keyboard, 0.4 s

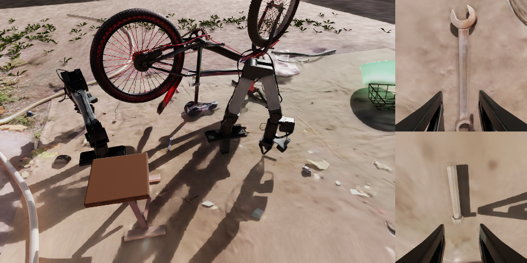R 361 907 1041, -4 100 3, -53 0 -85, 43. L -688 908 1379, 15 94 32, 91 -1 -41, 45. Camera 951, 0 60 80, 100 0 0

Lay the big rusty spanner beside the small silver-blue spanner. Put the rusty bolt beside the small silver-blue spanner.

R> x1
